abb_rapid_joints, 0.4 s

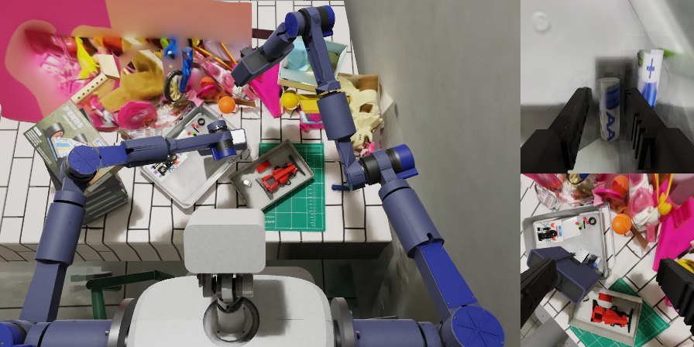R joints 7 103 78 -42 26 97 -17, 662 -14 308, 10 37 -92, 66 -72 -22, 66. L joints -25 96 31 -63 -92 59 -81, 553 70 27, 14 2 -99, 17 -99 0, 23. Camera 78 -44 1317, 29 0 -96, 0 -100 0
T_ROB_R: MoveAbsJ [6.9,103.2,78.2,-42.2,25.5,97.4,-16.6], vmax, fine, tool0;
T_ROB_R: g_MoveTo 65.6;
T_ROB_L: MoveAbsJ [-24.6,95.8,31.3,-63.0,-92.2,59.1,-80.9], vmax, fine, tool0;
T_ROB_L: g_MoveTo 22.7;

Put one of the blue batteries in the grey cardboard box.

T_ROB_R: g_MoveTo 66.0;
T_ROB_L: MoveAbsJ [-24.1,95.9,31.6,-62.5,-92.2,58.8,-80.7], vmax, fine, tool0;
T_ROB_L: g_MoveTo 22.3;
